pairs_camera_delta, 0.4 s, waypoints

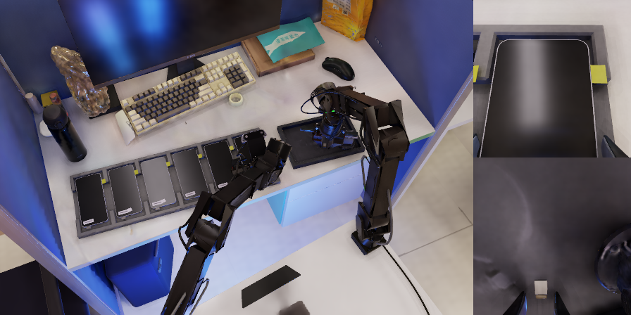R 275 -38 1411, 0 50 87, 98 15 -9, 20. L 51 2 1389, -21 -24 95, 95 -25 15, 86. Camera 1209, -1 -52 -86

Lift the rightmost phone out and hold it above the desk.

R: position x=+1 y=+1 z=+1 rotation rx=-0.1 ry=+0.3 rz=+0.1 grip=-20 | L: position x=+1 y=+0 z=+3 rotation rx=+0.0 ry=+1.1 rz=-0.1 grip=-24
